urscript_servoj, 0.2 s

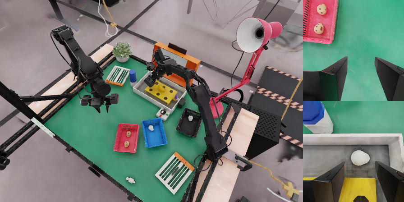R joints -28 138 111 -33 -14 -22, 235 74 49, 1 55 -83, 100 -2 0, 41. L joints -17 97 72 -47 11 36, -145 116 136, -28 -25 -93, -58 81 -4, 37. Camera -389 -344 914, 46 31 -83, 55 -83 0
servoj([-0.4810, 2.4149, 1.9440, -0.5678, -0.2499, -0.3845]) # right
rq_move(121) # right
servoj([-0.2995, 1.6873, 1.2607, -0.8245, 0.1858, 0.6289]) # left
rq_move(134) # left

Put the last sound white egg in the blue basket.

servoj([-0.4758, 2.4537, 1.9725, -0.5537, -0.2489, -0.3771]) # right
rq_move(120) # right
rq_move(133) # left
